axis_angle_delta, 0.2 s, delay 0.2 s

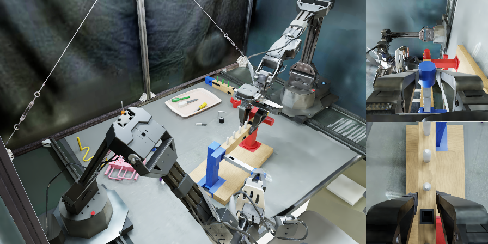R -98 -38 154, -9 44 -89, 98 20 0, 20. L -249 80 152, 44 -90 2, 0 -2 -100, 23. Camera -573 586 755, 63 -49 -60, -62 -79 0

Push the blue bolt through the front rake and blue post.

right position: 0.1 -0.3 0.1; rotation: 0.97 -0.12 -0.19 0.5; gripper: 0.0
left position: 1.4 0.0 -0.2; rotation: 0.03 -0.65 0.76 0.8; gripper: 0.0
